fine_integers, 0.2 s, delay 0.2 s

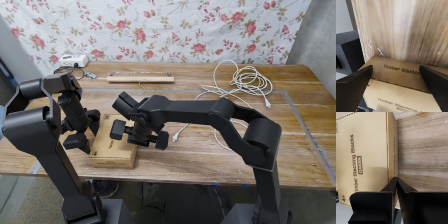R 244 152 64, 23 32 -92, -1 -94 -33, 0. L 245 317 51, -23 -21 -95, 97 4 -24, 85. Camera -133 19 627, 68 3 -73, 4 -100 -1
24429,15198,6352,-27930,741,-3206,0,24472,31691,5143,-21060,-22431,4866,8540

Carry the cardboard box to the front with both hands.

24410,15012,7993,-28309,634,-3428,336,24515,31686,5146,-21068,-22425,4865,8600
